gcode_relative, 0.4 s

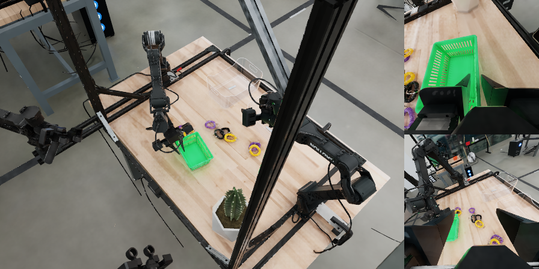R 41 -98 280, 10 87 -48, 93 -25 -26, 80. L -204 56 51, 1 -66 -75, -95 22 -21, 19. Camera -596 -547 1223, 37 43 -83, 76 -65 0

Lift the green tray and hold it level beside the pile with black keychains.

T1 G91 G1 X-7.1 Y17.0 Z0.8 A-5.4 B-2.4 C4.0 S80.4
T2 G91 G1 X0.7 Y0.8 Z-3.7 A0.2 B-0.2 C0.0 S0.0
